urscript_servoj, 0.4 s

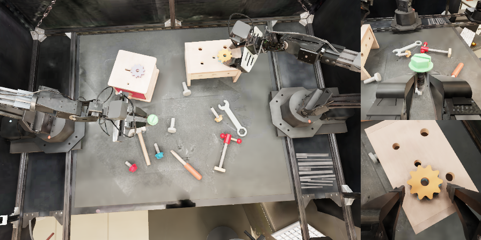R joints -42 -26 50 20 29 -31, 193 -195 155, 28 58 -77, 91 -41 2, 59. L joints -8 -25 57 -15 -6 17, -40 92 196, -10 -90 -43, -99 11 -1, 9. Camera -216 2 931, 23 -1 -97, -6 -100 0
servoj([-0.7278, -0.4579, 0.8719, 0.3440, 0.5044, -0.5377]) # right
rq_move(1) # right
servoj([-0.1470, -0.4374, 0.9880, -0.2635, -0.1005, 0.3052]) # left
rq_move(215) # left

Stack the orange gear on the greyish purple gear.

servoj([-0.7175, -0.3903, 0.8340, 0.3465, 0.4997, -0.5380]) # right
rq_move(0) # right
rq_move(255) # left
